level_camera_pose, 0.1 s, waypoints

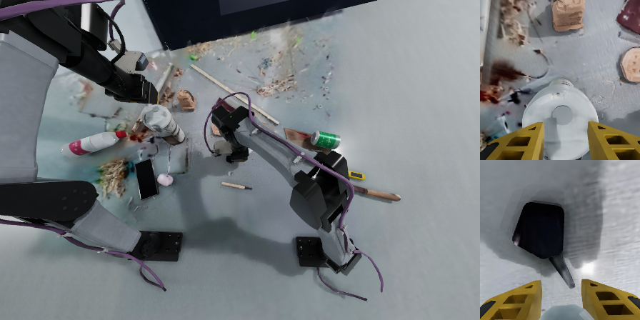R -14 545 187, 1 100 -1, -7 1 100, 27. L -295 342 300, 2 96 30, 100 1 -9, 30. Camera 571, -2 96 28, 100 2 0
R497636297501600499493501600027 L426585325502596530600501491030

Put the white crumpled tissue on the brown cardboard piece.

R497620297501600498493502600022 L435580317501597524600501492030
